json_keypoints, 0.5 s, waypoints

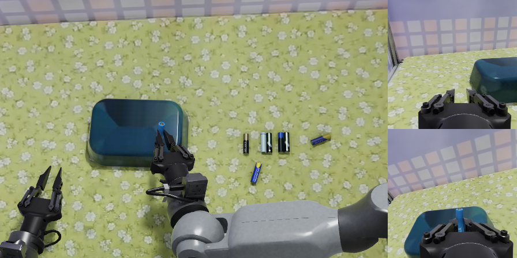R 509 1 120, 84 22 -50, 8 -96 -28, 13. L 452 247 71, 92 -21 -34, -22 -97 0, 25. Camera 150 -45 1223, 31 -2 -95, -7 -100 0
{"right": {"points": [408.2, -24.8, 180.1, 507.6, 17.1, 124.9, 510.2, -14.7, 115.5]}, "left": {"points": [342.6, 272.3, 112.5, 447.5, 225.5, 71.2, 457.4, 269.0, 71.2]}}

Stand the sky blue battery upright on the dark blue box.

{"right": {"points": [413.0, 24.1, 118.0, 513.2, 90.0, 106.6, 522.6, 72.4, 105.4]}, "left": {"points": [342.6, 272.3, 112.5, 447.5, 225.5, 71.3, 457.4, 269.1, 71.3]}}
